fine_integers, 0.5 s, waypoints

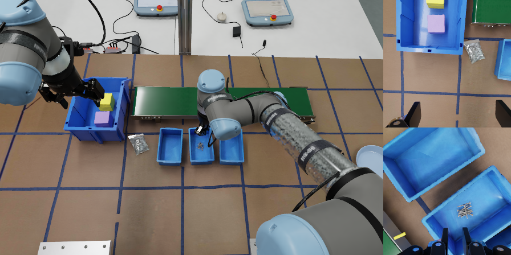R 512 -97 45, 0 0 -100, -81 58 0, 20. L 461 277 306, 1 -1 -100, 6 -100 1, 88. Camera 77 -17 915, 46 -3 -89, -1 -100 2
51153,-9673,4501,-14387,27904,17,2017,46124,27679,30590,31282,971,202,8760

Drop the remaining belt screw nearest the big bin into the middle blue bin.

55464,-12402,4743,-14240,27961,10,2016,46123,27678,30593,31282,971,203,8760
